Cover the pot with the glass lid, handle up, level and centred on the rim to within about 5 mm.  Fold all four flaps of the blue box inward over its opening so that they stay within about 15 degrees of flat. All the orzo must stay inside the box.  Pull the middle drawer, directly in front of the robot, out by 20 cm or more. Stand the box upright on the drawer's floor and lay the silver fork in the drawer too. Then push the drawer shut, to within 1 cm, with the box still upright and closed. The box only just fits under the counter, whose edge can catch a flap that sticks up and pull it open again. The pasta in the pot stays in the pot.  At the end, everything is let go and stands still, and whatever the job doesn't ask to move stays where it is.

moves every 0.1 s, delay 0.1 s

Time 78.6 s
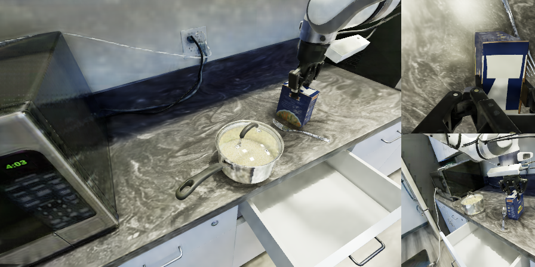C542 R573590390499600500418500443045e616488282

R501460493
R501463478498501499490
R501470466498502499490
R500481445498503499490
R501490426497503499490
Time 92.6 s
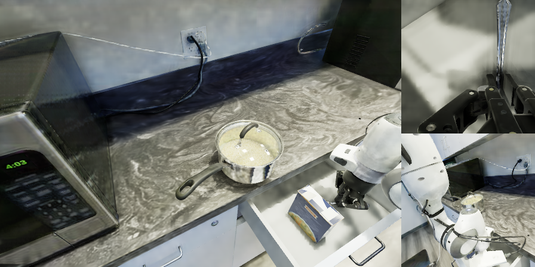C542 R601658328500600500493500400026e621492286

R501459497499500500540
R502442495498500500533
R503423494498500500524
R505410493498500499515
R506424475498511499506
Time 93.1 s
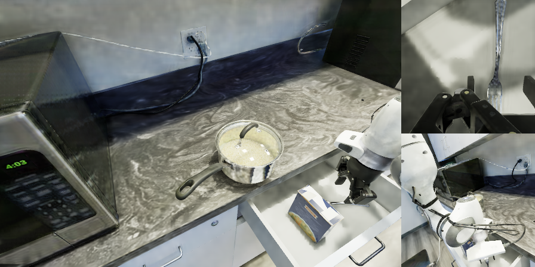C542 R599637330499600501490501400069e626481273

R505443457497522498500
R502463441497531498500
R499475434496535498500
R498480434497538498500
R497481435497539498500
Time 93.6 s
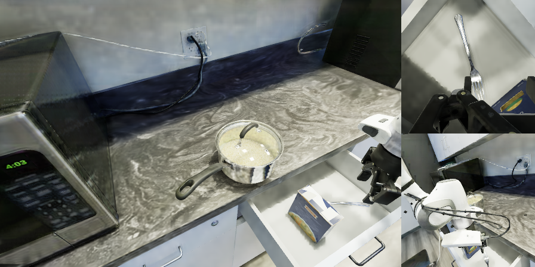C542 R599625313500600499452499412069e628469252

R497482437497539498500
R497483438498539498500
R497485442498536497500
R498488445498534497500
R499495457499527498500
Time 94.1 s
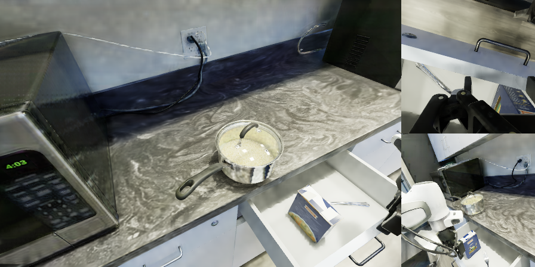C542 R597622292501600496418499443069e627465237

R499502467499521499500
R499517480499513499500
R497530490499508500500
R495536496499504500500
R495539498498502501500
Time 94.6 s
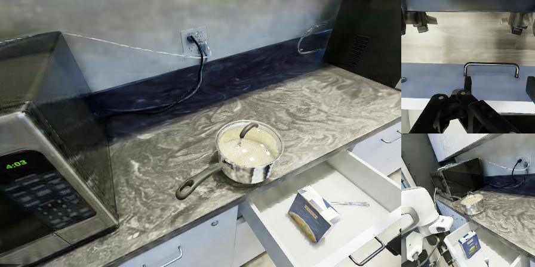C542 R598627286503600498411502455069e627465237

R493531499497502502500
R492521501496502502500
R493512505497502502500
R493506507
R495503507
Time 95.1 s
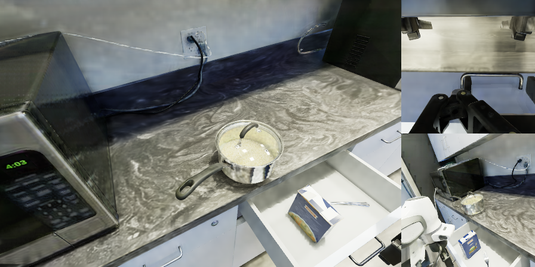C542 R597633285502600496410500456069e626468249

R496503505
R497503504
R498503502
R498502501
hold
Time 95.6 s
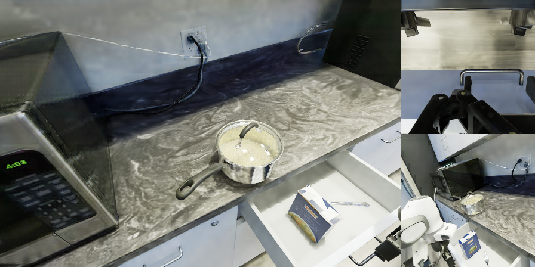C542 R597634286501600495410499457069e626468251

hold
hold
hold
hold
hold
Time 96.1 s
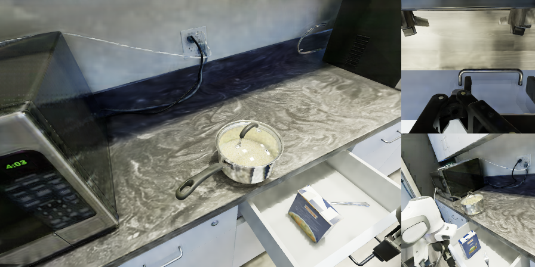C542 R596634286501600495410499457069e626469252

hold
R498501506502500501500
R495502512503500502500
R493504517504501504500
R490506519503501505500
R485507525504502507500
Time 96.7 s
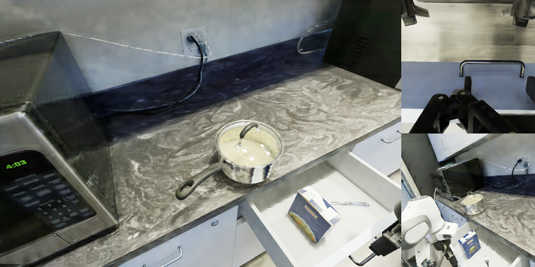C542 R595634291497600500411497455069e626470255

R481507532505502509500
R473505548509502511500
R468504561513502511500
R464504569515501510500
R463505573517501509500
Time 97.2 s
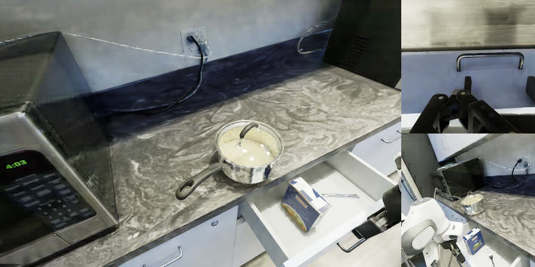C542 R589635303486599509410491457069e623474263

R463505574518501507500
R464505574519501506500
R467506569518501503500
R470506564518500502500
R476505553515500499500
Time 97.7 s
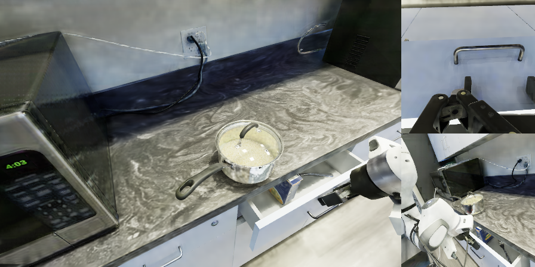C542 R578635325478593530410493457069e611481270

R481505545512500498500
R486504536509500497500
R489503531506499497500
R492502527504499497500
R493501525503499497500
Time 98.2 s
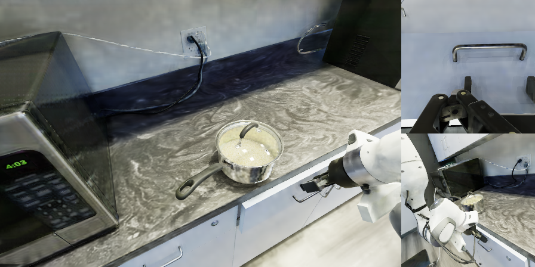C542 R572636335479590538410497457069e603487273

R496501520503500497500
R498501516502500497500
R499500512502500497500
R500500510501500497500
R501500509501500497500
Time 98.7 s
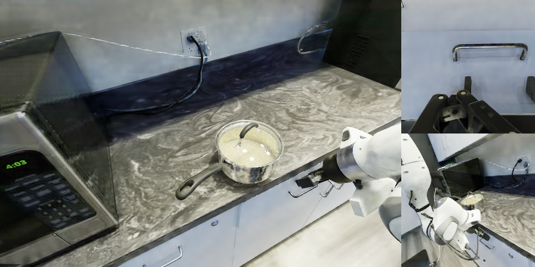C542 R571636338479590539410498456069e602488273

R501500509501500497500
R501500508
R500500507
R501500505
R501500502
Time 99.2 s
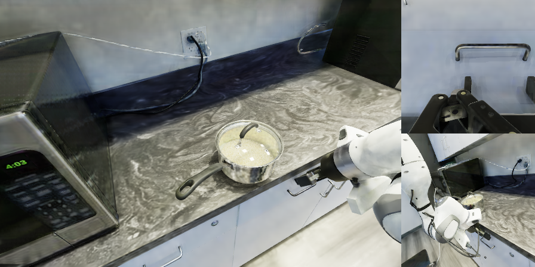C542 R571636341481590540410500456069e601488273

hold
R501501499
R501501498
R501501498
R501501498
R501501498
R501501498
R501501498
R501501498
R505497489500500500520
R510493481500500500520
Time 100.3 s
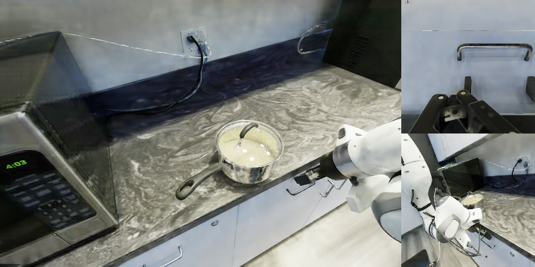C542 R571636341481590540410501456071e601487272

R515481470500500500517
R517467462500500501508
R517452459
R516441458
R514445462
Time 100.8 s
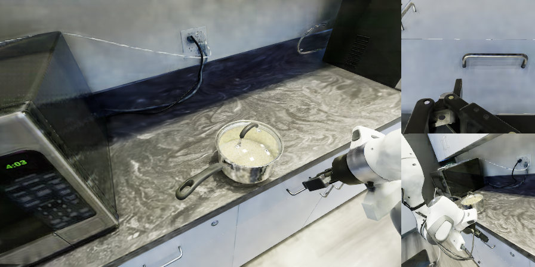C542 R577627333482589541410502457088e605481265

R511454465
R508469472
R505482479
R504490484
R503495488
